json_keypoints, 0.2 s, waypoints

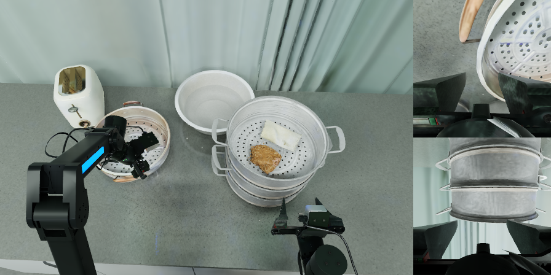R 245 -257 234, 98 0 -18, 0 100 0, 83. L 423 201 109, 19 -31 -93, 84 54 -1, 47. Camera -5 -17 949, 54 1 -84, 0 -100 -1
{"right": {"points": [126.7, -257.1, 255.4, 245.0, -308.2, 234.4, 244.6, -205.0, 233.9]}, "left": {"points": [400.5, 238.6, 220.6, 451.4, 219.4, 108.5, 394.9, 182.9, 109.3]}}

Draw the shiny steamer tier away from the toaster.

{"right": {"points": [126.7, -257.0, 255.4, 245.0, -308.2, 234.4, 244.6, -205.0, 233.9]}, "left": {"points": [400.8, 238.6, 213.4, 451.2, 218.9, 101.3, 395.6, 183.0, 102.2]}}
